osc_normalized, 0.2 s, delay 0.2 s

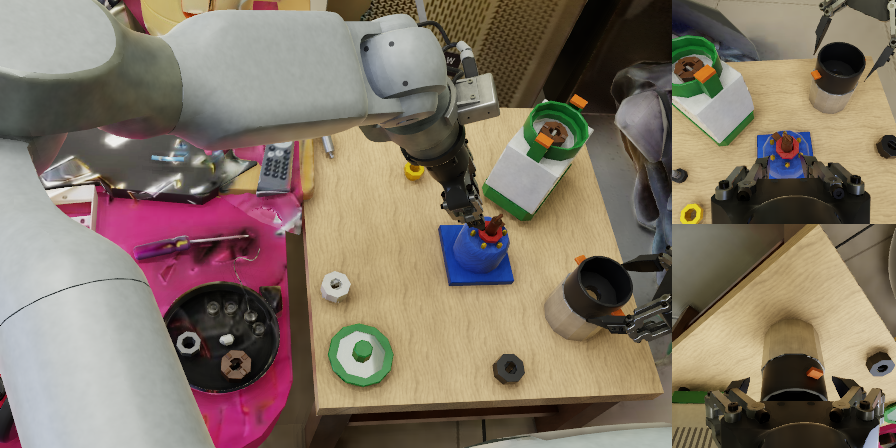R 366 -280 78, 38 44 -82, -77 64 -1, 92. L 466 -121 109, -1 -54 -84, -100 3 0, 34. Camera 3 205 869, 50 -16 -85, -9 -99 14

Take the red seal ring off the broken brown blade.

[-0.026, -0.029, 0.050, -0.003, -0.003, 0.001, -0.91, 0.004, -0.024, -0.037, 0.000, 0.000, 0.000, 0.31]
